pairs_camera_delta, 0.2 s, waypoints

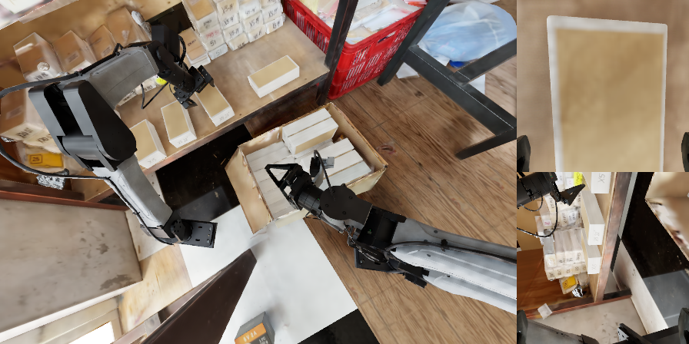R 48 14 441, -70 -44 56, 37 45 81, 98. L -213 -300 642, 24 -8 97, 75 -62 -23, 98. Camera 567, -15 -30 -94

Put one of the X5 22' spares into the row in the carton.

R: position x=+0 y=+0 z=+0 grip=+1 | L: position x=+10 y=-4 z=+22 rotation rx=+0.4 ry=-0.1 rz=+0.1 grip=+1
